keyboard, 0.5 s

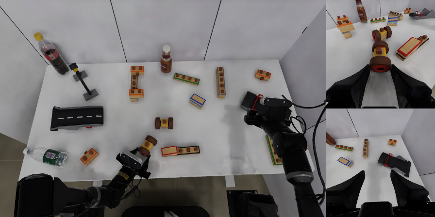R 350 673 305, 7 69 72, 99 0 -10, 67. L -84 823 186, 41 52 74, 86 6 -51, 51. Camera 852, 0 90 43, 100 0 0

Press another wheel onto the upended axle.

L> d1 f1 s1 x11
